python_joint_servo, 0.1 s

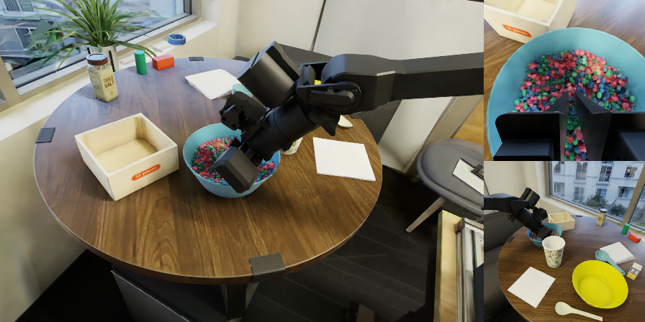R joints 18 147 130 -37 8 10, 610 171 48, 60 5 -80, 9 -100 0, 6. Camera 425 509 397, 32 -67 -67, -86 -51 10
arm.servo_j([0.310, 2.566, 2.268, -0.642, 0.132, 0.174])
arm.gripper.move(0.006)

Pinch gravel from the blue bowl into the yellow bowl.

arm.servo_j([0.315, 2.538, 2.258, -0.656, 0.139, 0.186])
arm.gripper.move(0.000)
